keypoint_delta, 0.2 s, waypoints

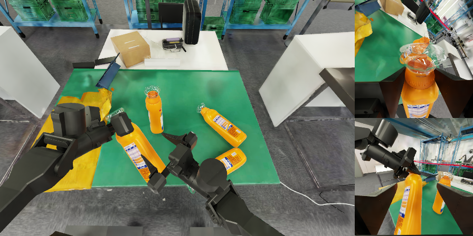R -51 433 196, -79 3 61, 61 0 79, 86. L -171 461 286, 38 56 73, 82 -57 2, 49. Camera 762, 3 82 57, 100 -3 0

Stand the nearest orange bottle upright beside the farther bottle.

R500500500503500504497500496 L503466490475501507540446521
